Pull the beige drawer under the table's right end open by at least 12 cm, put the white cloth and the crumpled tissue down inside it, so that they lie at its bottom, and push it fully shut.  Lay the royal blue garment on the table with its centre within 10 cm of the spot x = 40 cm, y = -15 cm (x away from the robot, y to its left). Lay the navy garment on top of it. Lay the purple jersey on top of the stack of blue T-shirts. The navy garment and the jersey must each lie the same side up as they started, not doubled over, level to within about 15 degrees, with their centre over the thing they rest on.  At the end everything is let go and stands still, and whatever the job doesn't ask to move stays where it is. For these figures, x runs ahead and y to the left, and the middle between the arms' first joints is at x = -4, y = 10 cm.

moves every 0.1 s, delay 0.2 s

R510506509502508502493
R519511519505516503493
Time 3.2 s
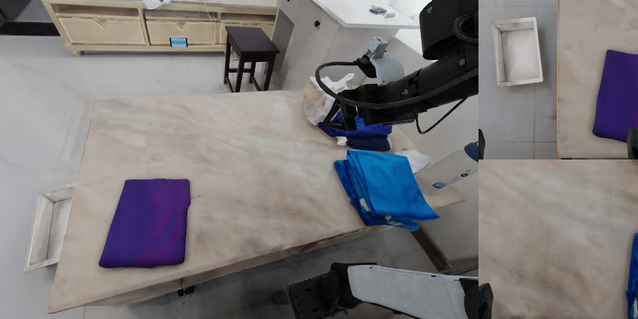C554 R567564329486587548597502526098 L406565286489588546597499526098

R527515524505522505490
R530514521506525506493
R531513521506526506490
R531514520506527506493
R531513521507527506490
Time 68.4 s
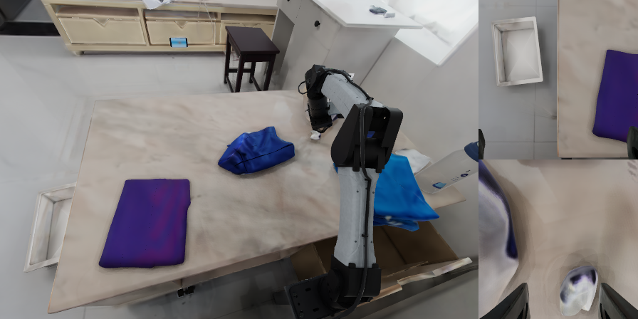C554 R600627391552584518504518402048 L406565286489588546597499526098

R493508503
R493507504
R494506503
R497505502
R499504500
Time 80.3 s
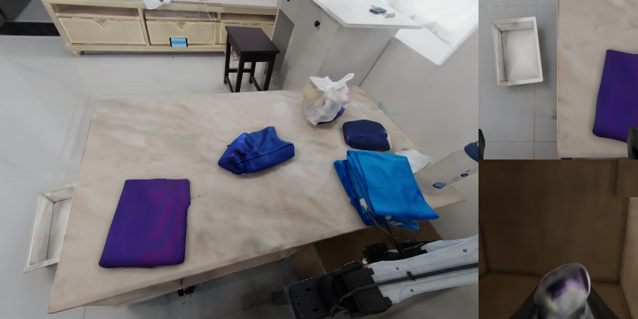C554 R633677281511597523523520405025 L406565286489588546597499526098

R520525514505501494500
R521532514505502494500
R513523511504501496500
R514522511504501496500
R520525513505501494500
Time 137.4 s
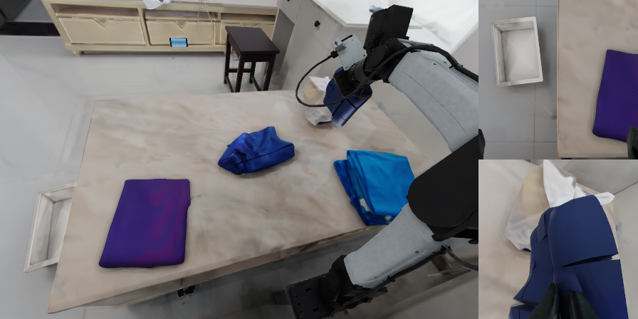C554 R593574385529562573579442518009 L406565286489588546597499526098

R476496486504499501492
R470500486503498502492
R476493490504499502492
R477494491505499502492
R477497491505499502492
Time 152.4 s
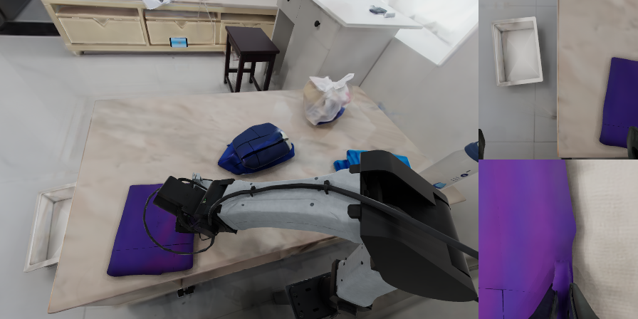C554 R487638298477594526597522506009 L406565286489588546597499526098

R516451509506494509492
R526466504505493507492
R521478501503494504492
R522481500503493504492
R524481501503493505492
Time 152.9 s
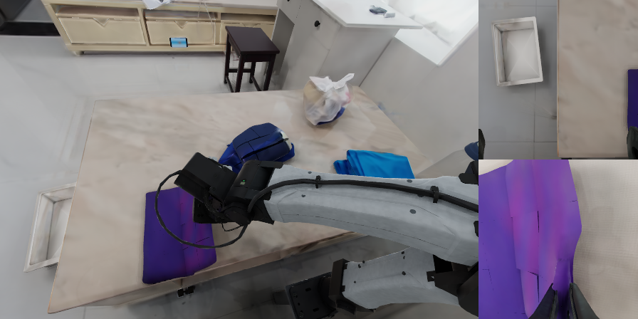C554 R499621299474593527596524512009 L406565286489588546597499526098

R531480501503493505492
R520480503504494505492
R520482505504494505492
R525484506503494504492
R533484507503495504492
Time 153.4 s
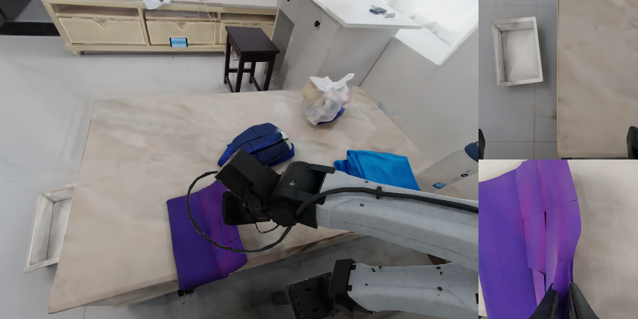C554 R512619298472593525596524517009 L406565286489588546597499526098

R521483507504495505492
R520484508504495505492
R524486510504496504492
R532486511504496504492
R521485510505495504492
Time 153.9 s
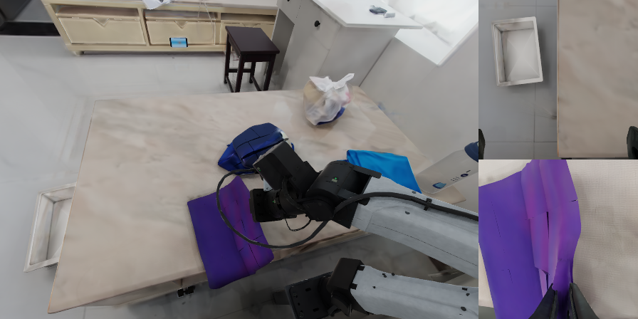C554 R527617300471593524595525519009 L406565286489588546597499526098

R520485511505494504492
R524487512504495504492
R531487514504495503492
R521486512505494503492
R520486512506493503492
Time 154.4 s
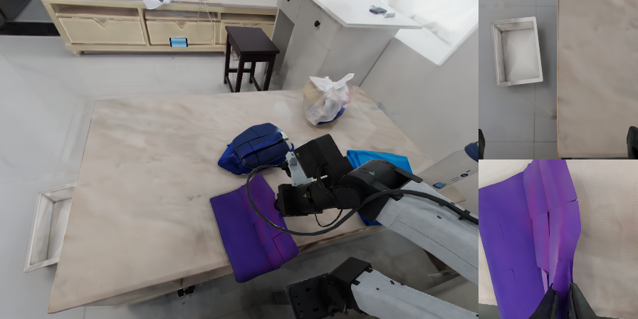C554 R543617303471593523595525516009 L406565286489588546597499526098

R525485514506493504492
R532484517507494503492
R521483516508493503492
R520481519509492502492
R525479522508492502492
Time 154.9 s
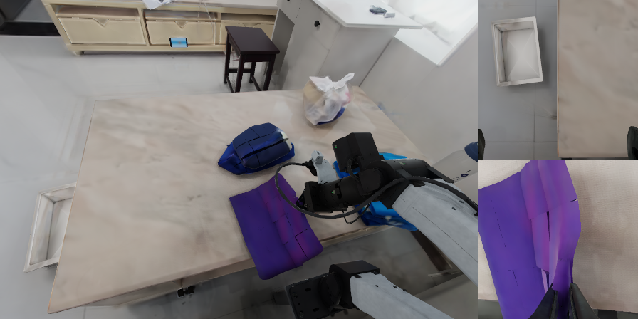C554 R558617305471593521595527514009 L406565286489588546597499526098

R533477526509494502492
R525478525510493501492
R525476525511493500492
R530475525510495499492
R536475528510497498492
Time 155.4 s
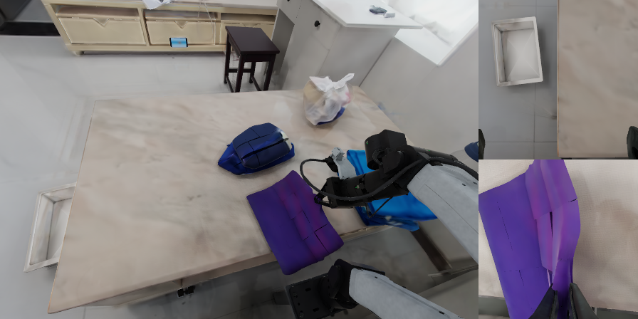C554 R569616307469593521595529515009 L406565286489588546597499526098

R538473529510498496492
R539472529509499495492
R536473528509499495492
R537473528509500494492
R539473527508502494492
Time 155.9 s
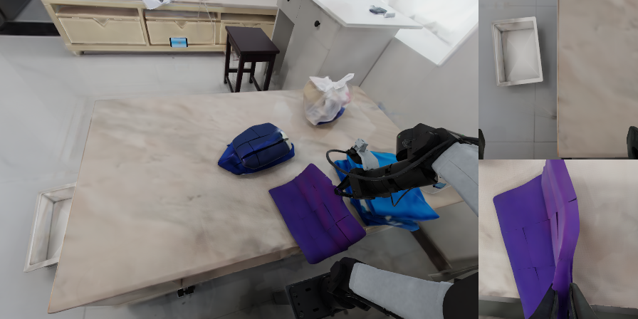C554 R584611313470592523595528514009 L406565286489588546597499526098

R538473526507502494492
R540473525507503493492
R542474525506503492492
R540475524506503492492
R540477523505504491492
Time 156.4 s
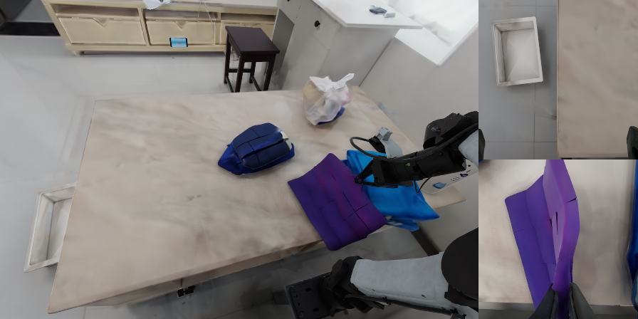C554 R598606319474593527596524511009 L406565286489588546597499526098

R540477522505506490492
R543478523505507490492
R544479523504508489492
R544481521504509489492
R544481519504510489492
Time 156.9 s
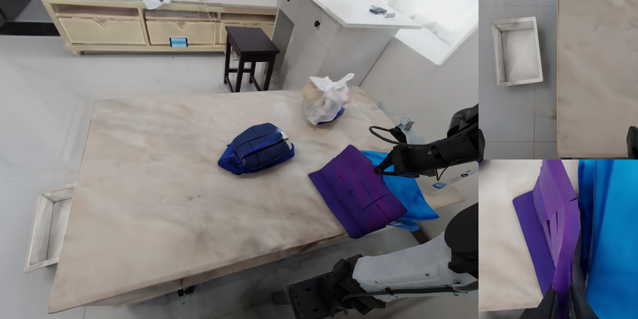C554 R612602325482594529598517504009 L406565286489588546597499526098

R545479517504509489492
R546478517504508489492
R545478514504506489492
R544478511504504489492
R543478508503503489492
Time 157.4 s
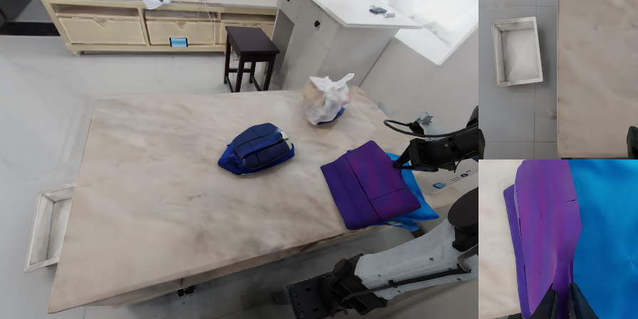C554 R627600329493595530599509495009 L406565286489588546597499526098

R543477507503501488492
R543479506503501487492
R543481504503501487492
R542486504503500490492
R543490505503500492492
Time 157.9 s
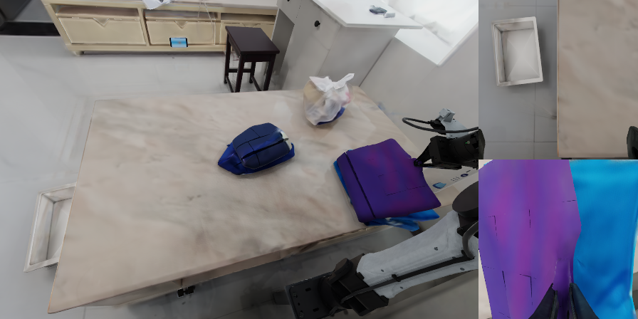C554 R640597329501595530600502491009 L406565286489588546597499526098

R541496505503500494492
R537501504503499495492
R532506506503499496492
R530510508504499497492
R526511510505499498492
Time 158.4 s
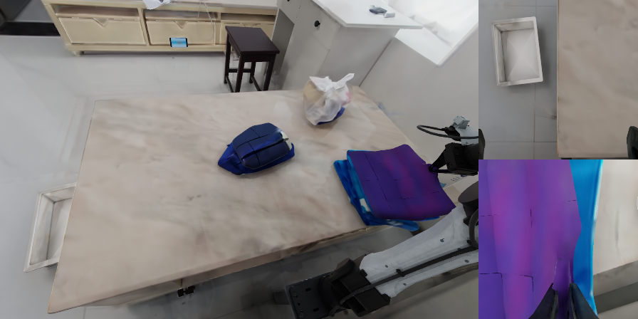C554 R652600327503596529600499490009 L406565286489588546597499526098

R521510511506499499492
R517507511506499499492
R512501511505499498492
R510502510505499498492
R510503510504499499492
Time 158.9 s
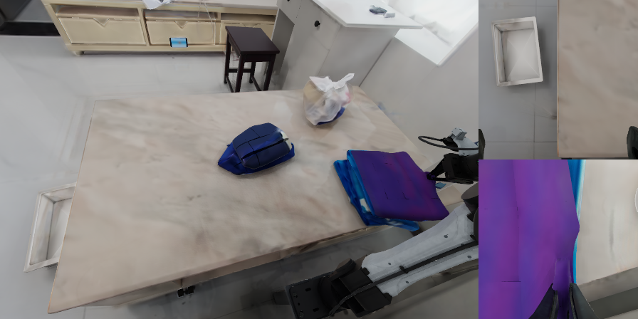C554 R659609326500596529600503491009 L406565286489588546597499526098

R509506508504500500492
R509506508503500500492
R509505508504500499492
R509505509504500499492
R509506508503500500492
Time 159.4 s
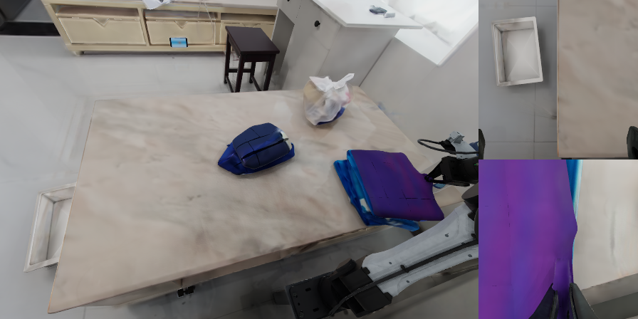C554 R660611327499595530600504491009 L406565286489588546597499526098

R508503508503500499492
R508500508503500498527
R507497508504500498527
R507497508503500498518
R507497508503500498500
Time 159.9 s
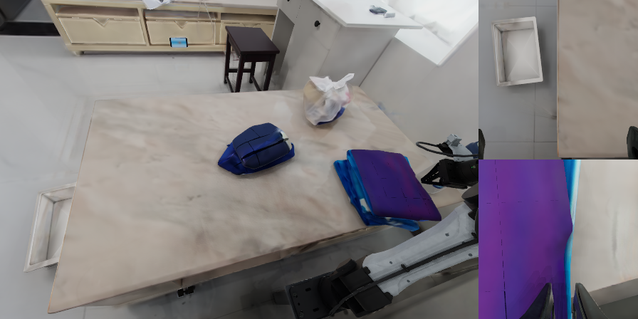C554 R661614327497595530599506491025 L406565286489588546597499526098

R507496508503500498500
R506496507503500498500
R505495506502500498500
R505494505
R504495504
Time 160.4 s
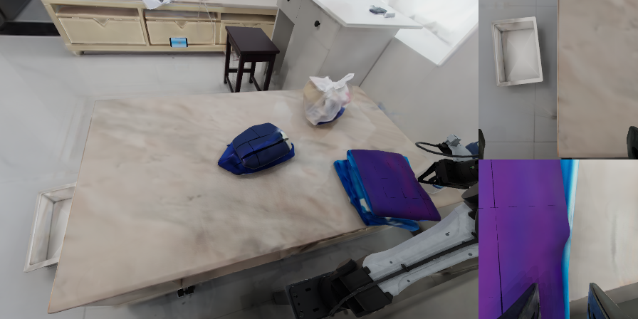C554 R661615327497595531599506491034 L406565286489588546597499526098

R501498502
hold
hold
R497478500504500495500
R494457499507500490500
R479442496510500487500
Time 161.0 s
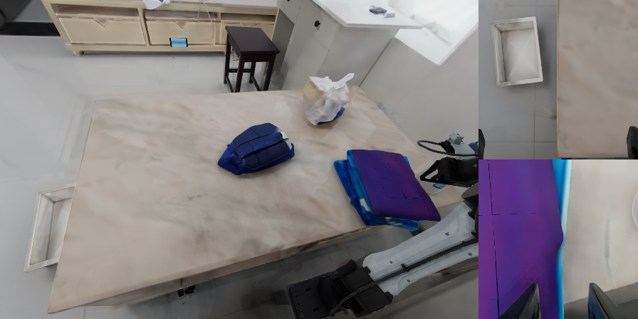C554 R663614328499594533600504491034 L406565286489588546597499526098

R465432492511500485500
R455435491511500486500
R451443492510501488500
R466467492506501494500
R482487493502502498500
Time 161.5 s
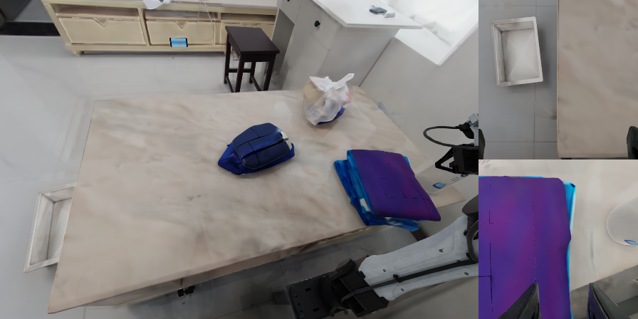C554 R654592328516588545599486492034 L406565286489588546597499526098

R493502494
R495507495498502502500
R495504496
R495504496
R496503496
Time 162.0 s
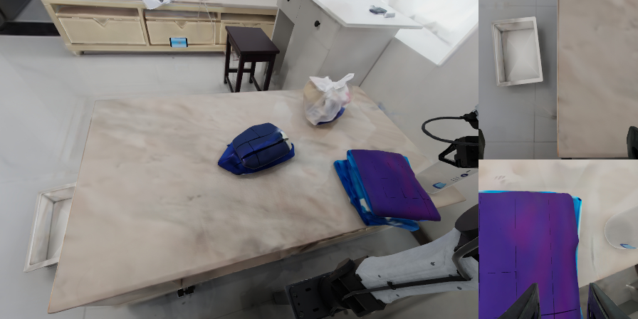C554 R649585327519585550598483491034 L406565286489588546597499526098

R497500497
R498497498
R499495499
R499497499
hold
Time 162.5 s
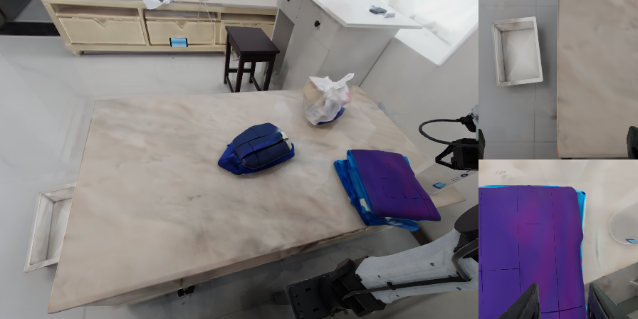C554 R648587326519586548598484490034 L406565286489588546597499526098

hold
hold
hold
hold
hold
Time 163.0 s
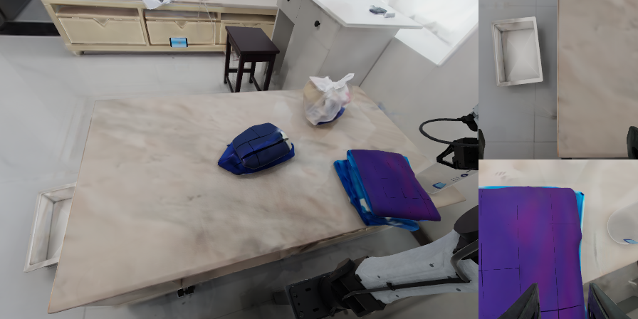C554 R648586326519585548598483490034 L406565286489588546597499526098

hold
hold
hold
hold
hold
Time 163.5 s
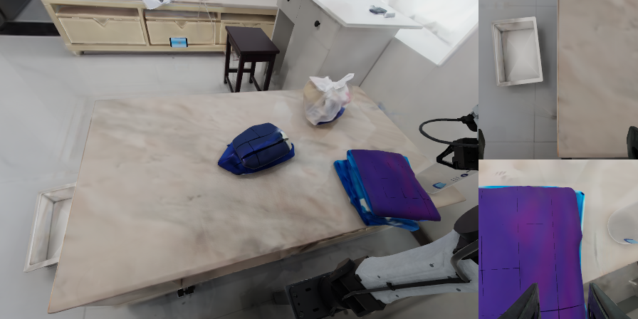C554 R648586326519586548598483490034 L406565286489588546597499526098

hold
hold
hold
hold
hold
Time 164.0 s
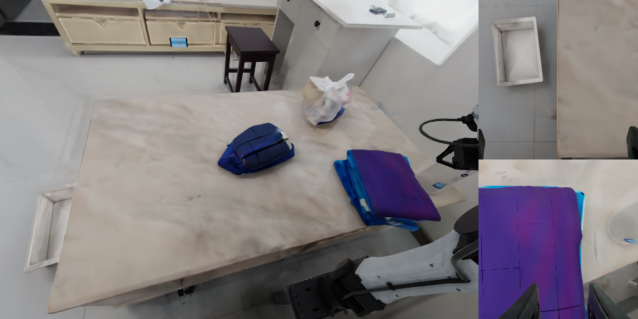C554 R648586326519586548598483490034 L406565286489588546597499526098

done
